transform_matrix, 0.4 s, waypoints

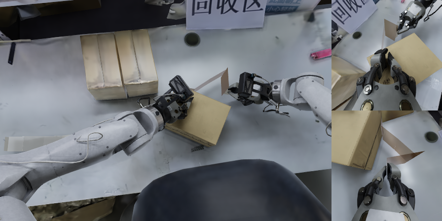R 437 -221 63, 26 79 -56, 95 -31 0, 1. L 413 -68 135, 44 -75 -49, -87 -50 -1, 0. Camera 191 34 969, 22 -3 -97, -12 -99 0
right matrix: 0.175 0.950 0.259 0.437 0.534 -0.313 0.785 -0.221 0.827 0.001 -0.562 0.063; gripper: 0.001
left matrix: 0.234 -0.867 0.439 0.413 -0.432 -0.498 -0.752 -0.068 0.871 -0.013 -0.491 0.135; gripper: 0.000

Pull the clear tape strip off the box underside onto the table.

right matrix: 0.375 0.849 0.371 0.426 0.386 -0.507 0.771 -0.300 0.843 -0.146 -0.518 0.087; gripper: 0.000
left matrix: 0.245 -0.868 0.431 0.410 -0.442 -0.496 -0.747 -0.066 0.863 -0.007 -0.505 0.129
